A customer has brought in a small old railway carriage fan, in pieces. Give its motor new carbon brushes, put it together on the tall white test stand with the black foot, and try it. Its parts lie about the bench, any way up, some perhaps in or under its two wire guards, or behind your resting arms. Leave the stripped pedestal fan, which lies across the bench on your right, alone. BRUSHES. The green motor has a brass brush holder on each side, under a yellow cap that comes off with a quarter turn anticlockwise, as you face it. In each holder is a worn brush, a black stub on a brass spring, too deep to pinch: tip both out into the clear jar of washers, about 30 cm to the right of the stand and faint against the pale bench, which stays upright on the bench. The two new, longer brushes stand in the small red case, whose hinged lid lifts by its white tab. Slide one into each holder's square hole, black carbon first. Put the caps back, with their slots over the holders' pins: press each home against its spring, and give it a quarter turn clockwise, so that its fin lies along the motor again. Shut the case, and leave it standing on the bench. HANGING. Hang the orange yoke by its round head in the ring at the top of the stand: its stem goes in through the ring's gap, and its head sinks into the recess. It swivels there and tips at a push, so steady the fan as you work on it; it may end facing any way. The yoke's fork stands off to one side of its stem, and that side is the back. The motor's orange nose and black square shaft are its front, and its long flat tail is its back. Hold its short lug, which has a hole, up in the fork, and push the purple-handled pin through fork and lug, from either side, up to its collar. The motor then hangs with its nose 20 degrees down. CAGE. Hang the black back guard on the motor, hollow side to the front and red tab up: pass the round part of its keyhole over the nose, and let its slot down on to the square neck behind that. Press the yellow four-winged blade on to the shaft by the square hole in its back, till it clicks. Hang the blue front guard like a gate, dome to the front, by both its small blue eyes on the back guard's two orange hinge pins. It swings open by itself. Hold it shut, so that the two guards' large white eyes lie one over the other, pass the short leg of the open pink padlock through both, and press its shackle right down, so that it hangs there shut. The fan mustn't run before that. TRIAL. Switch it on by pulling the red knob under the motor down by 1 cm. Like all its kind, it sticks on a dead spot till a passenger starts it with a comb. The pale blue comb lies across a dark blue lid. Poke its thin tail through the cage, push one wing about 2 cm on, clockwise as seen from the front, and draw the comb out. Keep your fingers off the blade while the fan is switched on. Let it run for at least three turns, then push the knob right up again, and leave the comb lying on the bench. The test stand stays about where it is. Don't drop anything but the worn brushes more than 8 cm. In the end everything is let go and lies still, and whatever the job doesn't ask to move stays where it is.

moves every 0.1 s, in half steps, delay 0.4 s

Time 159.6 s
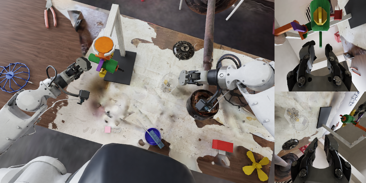C574 R546649304434572522425434493019e594584213 L451647325572517567468594511026e360642217

R548508500498496486500
R547508498498496486500
R561510494497490480500
R574510497496490478500
R548508500498494486500e483496515
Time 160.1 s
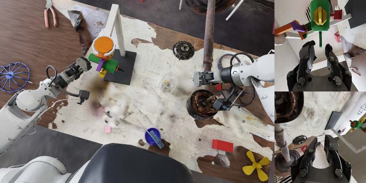C574 R561651303445582517416447488019e592584215 L451647325572517567468594511026e360642217

R543518499498496486500e483496515
R555530496497492480500
R565536497497492480500
R543528497496494486500
R543526497496494486500
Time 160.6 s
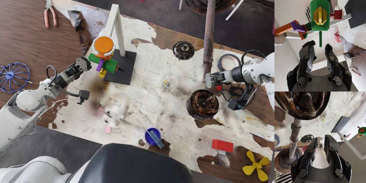C574 R575654302457590512410459483019e591584218 L451647325572517567468594511026e360642217

R555530496497492482500
R566536493497492480500
R543524497496494486500e484502519
R533532499497496488500e483504521
R541548499498494486500
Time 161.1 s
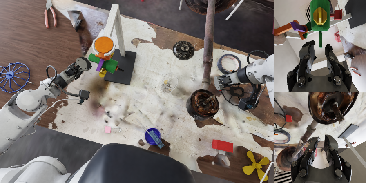C574 R589661301471595508407473477019e589586221 L451647325572517567468594511026e360642217

R548560493496494486500
R532542496497496490500
R528542497497496490500
R535552499497496488500
R538562496497496488500
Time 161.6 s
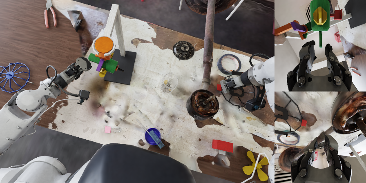C574 R601670300483598505405485471019e588588225 L451647325572517567468594511026e360642217

R528544497498496492500
R522536496498496492500
R520534499498496492500
R518534497497498495500
R514528498498498494500
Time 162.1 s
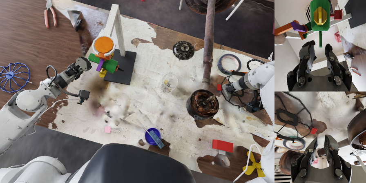C574 R610682300492600503406493468019e588592229 L451647325572517567468594511026e360642217

R512522499
R508518498
R508516500499498496500
R508512500
R508512498
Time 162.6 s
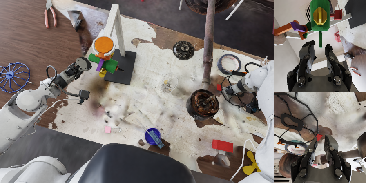C574 R615690299497600502406498465019e589596231 L451647325572517567468594511026e360642217

R508514500499500498500
R506512500
R504508499
hold
hold
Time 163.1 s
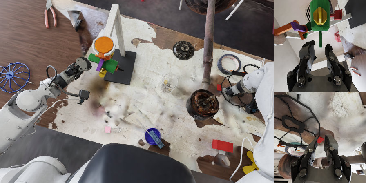C574 R617693299499600502407500464019e589597232 L451647325572517567468594511026e360642217

hold
R502526499499500498500 L511502510
R502546499 L517504518
R501550496 L517506518
R499534496 L511504511
R500522500 L512504513
R500516500 L515504517
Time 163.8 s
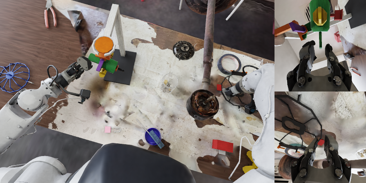C574 R618697299500600502407501464019e589599233 L453648326572517568468594511026e360641219

R500516500 L514504515
R500512500 L512504513
R500508500 L506502509
R501502502499500498482 L506502507
R501500502499500498482 L508500508
